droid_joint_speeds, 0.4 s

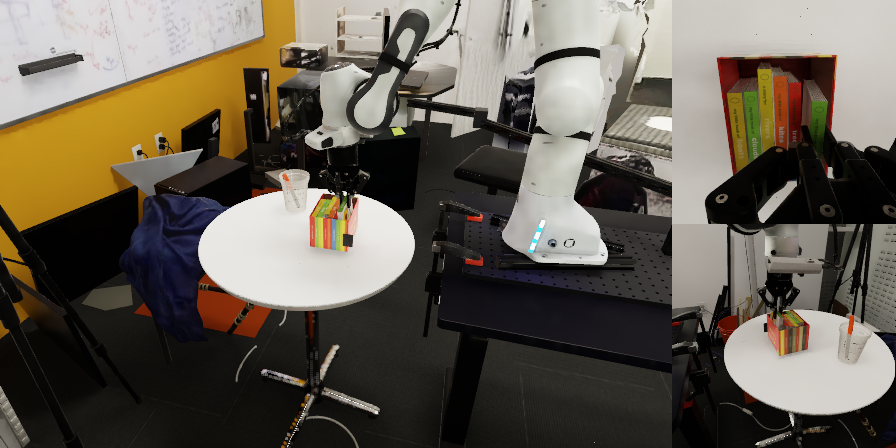R joints -15 17 10 -140 -8 152 -89, 466 -31 123, -7 -1 -100, -100 1 7, 16. Camera 220 999 681, 22 -83 -51, -97 -26 0

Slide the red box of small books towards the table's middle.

[0.01, 0.00, -0.01, 0.00, 0.01, 0.00, 0.00, 1.00]
